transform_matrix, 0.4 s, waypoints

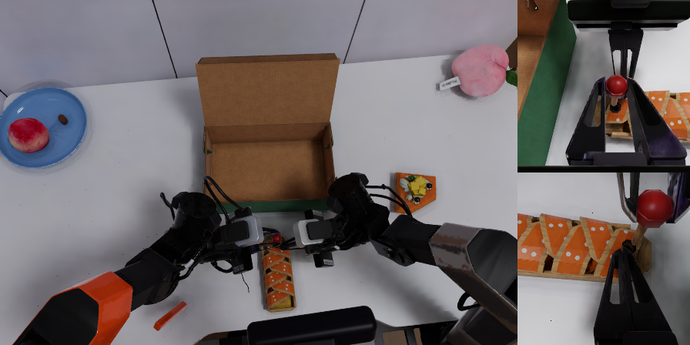R 212 -17 50, -3 83 -56, 100 5 2, 0. L 221 3 98, 6 -88 -46, -100 -5 -2, 17. Camera 74 50 870, 34 -4 -94, -11 -99 0
right matrix: -0.047 0.998 -0.030 0.212 0.558 0.052 0.828 -0.017 0.829 0.022 -0.560 0.050; gripper: 0.000
left matrix: 0.004 -0.998 0.058 0.221 -0.464 -0.053 -0.884 0.003 0.886 -0.024 -0.464 0.098; gripper: 0.017

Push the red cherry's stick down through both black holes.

right matrix: -0.032 0.999 -0.041 0.210 0.573 0.052 0.818 -0.018 0.819 0.002 -0.574 0.046
left matrix: 0.007 -0.998 0.058 0.219 -0.472 -0.055 -0.880 0.004 0.881 -0.021 -0.472 0.094; gripper: 0.000
